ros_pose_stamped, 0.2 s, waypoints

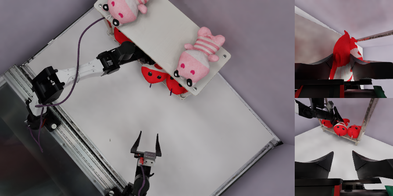R 333 -113 207, 77 63 -5, 64 -77 2, 67. L 601 128 148, 89 -29 -36, 8 -67 74, 56. Camera 394 -41 1191, 4 5 -100, 75 -66 0
right_pose: {position: {x: 0.3333, y: -0.1134, z: 0.2066}, orientation: {x: -0.680, y: -0.252, z: -0.651, w: 0.225}}
right_gripper: {position: 0.0666}
left_pose: {position: {x: 0.6011, y: 0.1276, z: 0.1481}, orientation: {x: 0.787, y: 0.242, z: 0.463, w: 0.328}}
left_gripper: {position: 0.0556}

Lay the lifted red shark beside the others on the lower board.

right_pose: {position: {x: 0.3367, y: -0.1218, z: 0.2043}, orientation: {x: -0.683, y: -0.222, z: -0.662, w: 0.215}}
right_gripper: {position: 0.0667}
left_pose: {position: {x: 0.6036, y: 0.1322, z: 0.1470}, orientation: {x: 0.786, y: 0.243, z: 0.467, w: 0.323}}
left_gripper: {position: 0.0154}
